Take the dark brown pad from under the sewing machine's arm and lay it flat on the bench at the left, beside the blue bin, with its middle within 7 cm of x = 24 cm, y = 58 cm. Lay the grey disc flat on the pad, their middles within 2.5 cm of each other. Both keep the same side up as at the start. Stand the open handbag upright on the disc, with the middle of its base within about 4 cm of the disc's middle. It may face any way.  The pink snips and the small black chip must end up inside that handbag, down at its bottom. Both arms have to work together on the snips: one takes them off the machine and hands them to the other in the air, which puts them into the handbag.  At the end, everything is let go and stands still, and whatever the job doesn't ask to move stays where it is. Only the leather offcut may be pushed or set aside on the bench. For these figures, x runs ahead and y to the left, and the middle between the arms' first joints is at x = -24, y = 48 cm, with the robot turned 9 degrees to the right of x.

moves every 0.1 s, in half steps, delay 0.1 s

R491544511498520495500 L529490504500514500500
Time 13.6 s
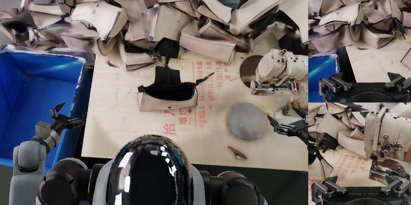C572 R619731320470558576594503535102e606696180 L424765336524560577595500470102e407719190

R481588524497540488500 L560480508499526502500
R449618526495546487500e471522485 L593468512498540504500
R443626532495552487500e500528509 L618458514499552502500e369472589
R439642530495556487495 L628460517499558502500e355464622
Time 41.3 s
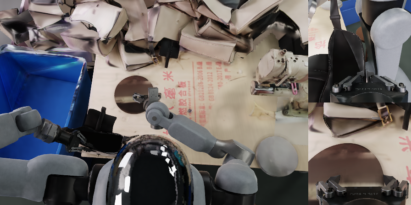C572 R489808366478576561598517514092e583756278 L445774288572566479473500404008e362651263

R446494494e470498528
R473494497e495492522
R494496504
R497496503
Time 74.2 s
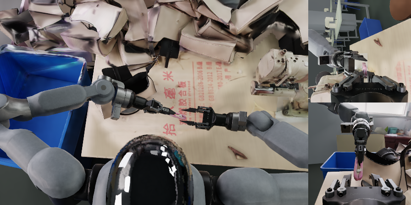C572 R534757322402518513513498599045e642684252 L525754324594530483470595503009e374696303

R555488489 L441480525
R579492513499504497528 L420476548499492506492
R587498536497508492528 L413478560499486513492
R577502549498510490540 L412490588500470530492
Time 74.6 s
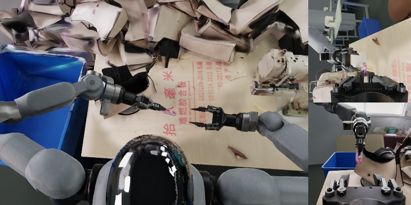C572 R547755323403520515515500599067e642682248 L510750331593534487466594500009e369691296

R565504552497510492534 L415502605498456545492
R535504530500506496524 L424500604499452548492
R511502509501502498510 L427506601497450551492
R497500497 L440520587498458545492
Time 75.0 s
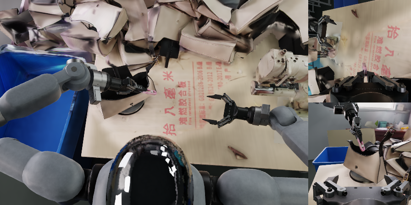C572 R556756330405523520521500598100e642681247 L491753353574566516438575479009e366684292

R497500497 L455532572500468535492
R497500497 L474560539498482519492e515524526
R497500497 L491574516499494506492e510536513
R497500497 L493588501
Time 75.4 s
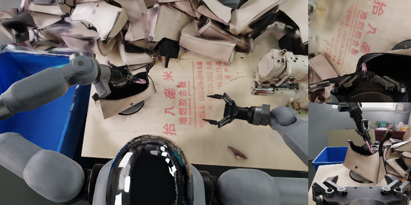C572 R556756330405523520520500598101e642681247 L486764362559576525430564470009e369686297

L497582503
L496586500
L495586502
L492586503
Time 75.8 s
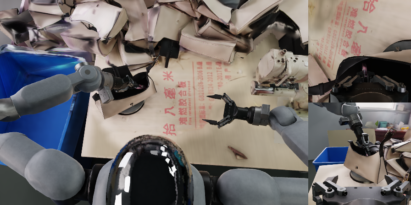C572 R555756330405523520520500598101e642681247 L487780362560576526430565470009e370692299

L493584501e511540505
L493552501497498501530e507530499
L496518505498498499530
L498500510502498501524
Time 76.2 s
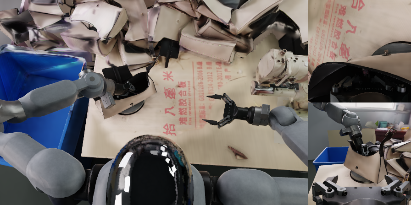C572 R555756330405523520520500598101e642681247 L486791362559576525430565469031e372697300

L497502503500498500508
L483508495494498515500
L467516490489498530500
L467510490487500536500
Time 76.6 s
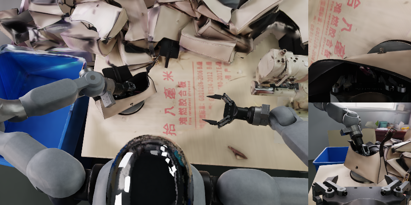C572 R555756330405523519520500598101e642681247 L482793361550584523423555466038e374696303

L463514486486500537500
L465494491489500530500
L466476492490500522500
L469438495497500512500
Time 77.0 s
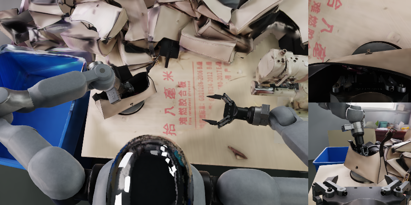C572 R555756330405523519520500598101e642681247 L474792358529595514413532462038e377694308

L476408494e476480474
L476394494e471480466
L478396490
L475398491500500500513
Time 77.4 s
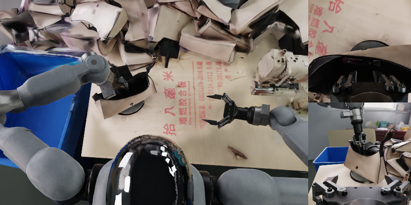C572 R555756330405523519520500598101e642681247 L468773355528595513413531462038e373690304

L476398494502500501513
L477404497503500499537
L478408495503500499531
L478418495502500501540
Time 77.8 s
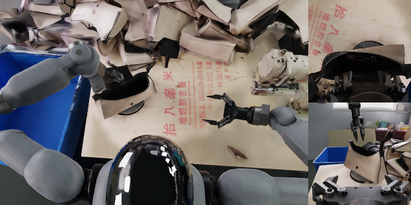C572 R555756330405523519520500598101e642681247 L463753354528595513413531462075e370684300

L480424496503500499528
L487456499501498498517
L497486503500498500505
hold
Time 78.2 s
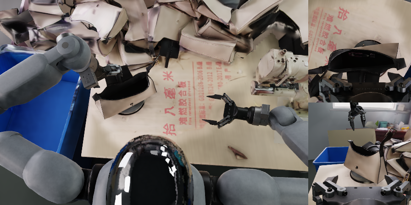C572 R555756330405523519520500598101e642681247 L461744353528595514413531462102e368681297

hold
hold
hold
hold
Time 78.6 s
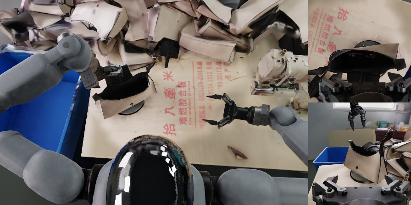C572 R555756330405523519520500598101e642681247 L461744353528595514413531462102e368681298

hold
hold
hold
hold
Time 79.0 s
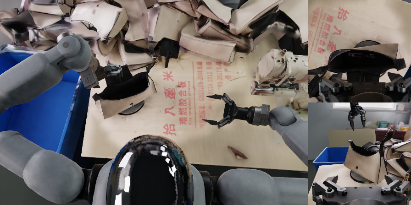C572 R555756330405523519520500598101e642681247 L461744353528595514413531462102e368681298

hold
hold
hold
hold
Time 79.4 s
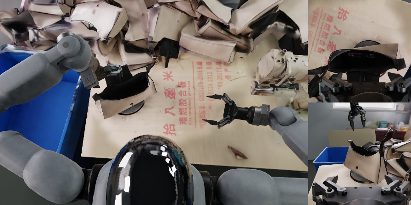C572 R555756330405523519520500598101e642681247 L461744353528595514413531462102e368681298

hold
hold
hold
hold
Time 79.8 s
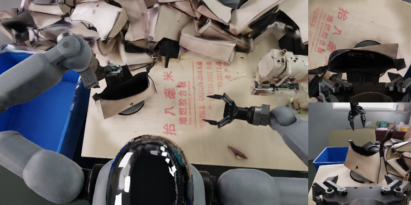C572 R555756330405523519520500598101e642681247 L461744353528595514413531462102e368681298

done
